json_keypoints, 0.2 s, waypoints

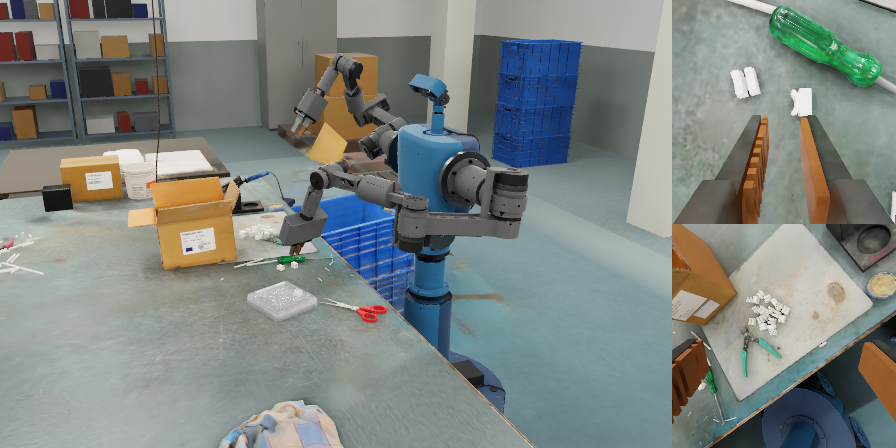R 299 -497 348, 55 1 -83, -55 -74 -38, 68. L 450 -46 67, 14 -43 -89, -95 -31 0, 13. Camera 942 1678 811, -32 -88 -34, -94 34 0
{"right": {"points": [232.5, -497.5, 448.1, 323.5, -463.9, 364.8, 274.8, -529.4, 331.7]}, "left": {"points": [433.8, 5.2, 173.9, 434.4, -51.5, 66.9, 466.2, -41.0, 66.7]}}

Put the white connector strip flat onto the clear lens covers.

{"right": {"points": [232.6, -497.3, 448.2, 323.5, -463.6, 364.9, 274.9, -529.1, 331.9]}, "left": {"points": [433.8, 4.4, 171.9, 434.2, -52.3, 64.8, 465.9, -41.9, 64.7]}}
